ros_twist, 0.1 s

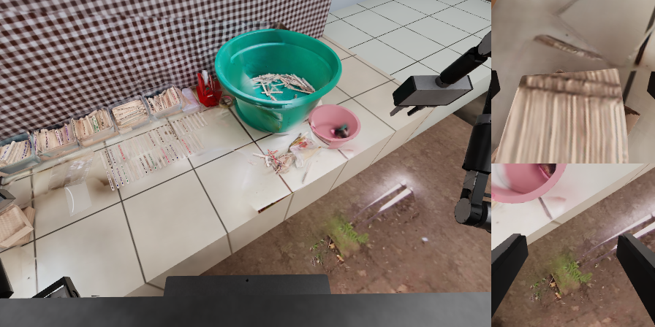R 706 -513 315, 31 0 -95, 0 -100 0, 50. L 479 870 98, 38 49 -78, 79 -61 0, 82. Base. Camera 144 -1 855, 56 0 -83, -1 -100 -1

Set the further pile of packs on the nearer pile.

right_twist: {linear: {x: 0.000, y: 0.000, z: 0.000}, angular: {x: 0.00, y: 0.00, z: 0.00}}
right_gripper: {position: 0.049}
left_twist: {linear: {x: -0.041, y: -0.176, z: 0.074}, angular: {x: 0.00, y: 0.00, z: 0.00}}
left_gripper: {position: 0.082}
cmd_vel: {linear: {x: 0.000, y: 0.000}, angular: {z: 0.00}}
